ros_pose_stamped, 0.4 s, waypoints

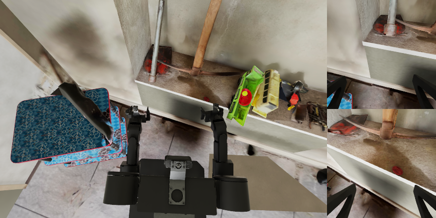R 469 -230 148, 86 17 -48, 18 -98 -2, 91. L 449 210 160, 93 -5 -36, -4 -100 4, 99. Camera 46 52 1170, 37 1 -93, 3 -100 1
right_pose: {position: {x: 0.4688, y: -0.2304, z: 0.1483}, orientation: {x: -0.856, y: -0.074, z: -0.508, w: 0.054}}
right_gripper: {position: 0.0908}
left_pose: {position: {x: 0.4493, y: 0.2101, z: 0.1604}, orientation: {x: 0.825, y: -0.005, z: 0.564, w: 0.025}}
left_gripper: {position: 0.0992}

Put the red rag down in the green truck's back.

right_pose: {position: {x: 0.5197, y: -0.2564, z: 0.1077}, orientation: {x: -0.892, y: -0.173, z: -0.408, w: 0.084}}
right_gripper: {position: 0.0847}
left_pose: {position: {x: 0.4493, y: 0.2101, z: 0.1604}, orientation: {x: 0.826, y: -0.005, z: 0.563, w: 0.025}}
